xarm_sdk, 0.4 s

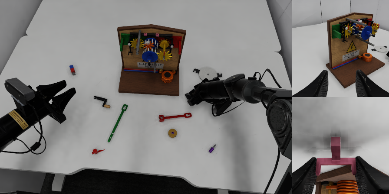R 442 -178 28, 40 41 -82, -74 68 -2, 44. L 299 206 218, 83 -53 -18, -53 -85 1, 32. Camera 16 -43 702, 50 5 -87, 10 -99 0
right.set_servo_cartesian([442.5, -178.4, 27.6, -178.5, 34.5, -131.7])
right.set_gripper_position(377)
left.set_servo_cartesian([298.7, 205.5, 218.3, 177.5, -79.4, -29.8])
left.set_gripper_position(276)

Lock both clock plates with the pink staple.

right.set_servo_cartesian([430.6, -148.1, 54.3, -153.3, 23.6, -92.2])
right.set_gripper_position(0)
left.set_servo_cartesian([357.3, 246.1, 221.0, 160.0, -68.3, 5.9])
left.set_gripper_position(284)
